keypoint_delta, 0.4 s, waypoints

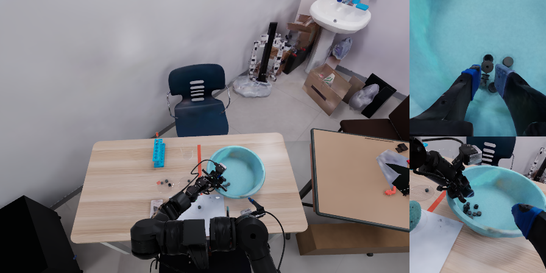R 129 1013 325, -32 18 93, 93 -12 34, 94. L 67 1160 512, 48 73 49, 72 0 -70, 13. Camera 1238, -2 83 56, 100 2 0

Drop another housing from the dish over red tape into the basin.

L502498501509501492491501509
